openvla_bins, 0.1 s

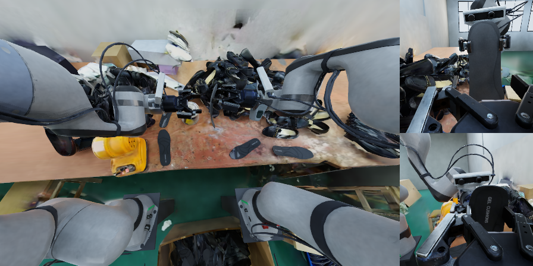R 57 -153 459, -100 -8 0, 7 -84 53, 56. L 7 -134 503, 100 -3 5, 5 88 -48, 88. Camera 701, 2 -47 -88

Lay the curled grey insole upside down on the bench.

128 128 128 128 129 128 121 128 128 128 128 128 128 255
